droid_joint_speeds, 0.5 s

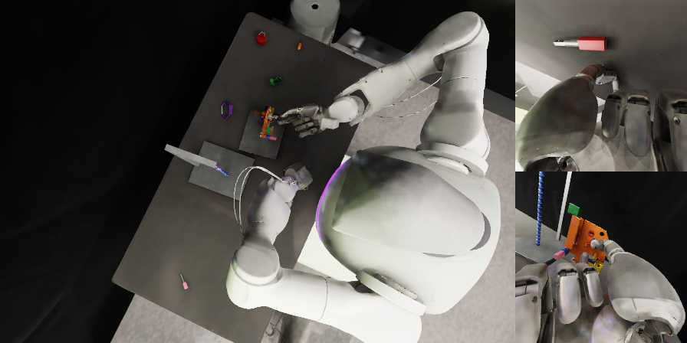R joints 48 -77 3 123 53 -9 18, 390 -167 165, 78 58 22, 3 -40 92, 25, tips -52 -70 199, -49 -101 198, -29 -70 100, -9 -76 95, 8 -85 85. L joints 100 -13 -53 99 -124 -20 18, 228 -13 14, -5 4 -100, -20 -98 -3, 27, tips -46 79 194, -44 115 194, -23 78 97, -4 79 90, 17 85 83. Camera 347 107 1089, 4 -9 -100, -90 -44 0

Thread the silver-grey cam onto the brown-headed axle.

[0.00, 0.00, 0.00, 0.00, 0.00, 0.00, 0.00, 0.71, 0.000, 0.000, 0.000, 0.000, 0.000, 0.000, 0.000, 0.000, 0.000, 0.000, 0.000, 0.000, 0.000, 0.000, 0.000, 0.18, -0.07, 0.04, 0.17, 0.08, 0.06, 0.05, 1.00, 0.000, 0.000, 0.000, 0.000, 0.000, 0.000, 0.000, 0.000, 0.000, 0.000, 0.000, 0.000, 0.000, 0.000, 0.000]
